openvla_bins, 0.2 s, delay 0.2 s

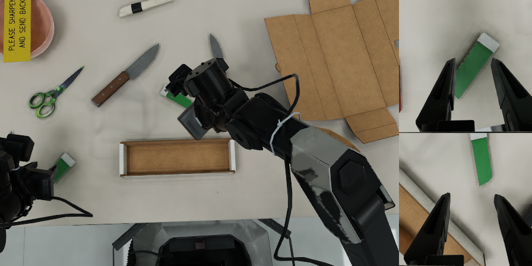R -14 -47 857, -41 -11 91, 68 -70 22, 41. L -312 70 841, 11 -34 94, 99 13 -7, 36. Camera 909, 0 -19 -98

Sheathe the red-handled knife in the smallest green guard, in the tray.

126 126 129 130 127 127 114 91 133 127 152 130 135 104
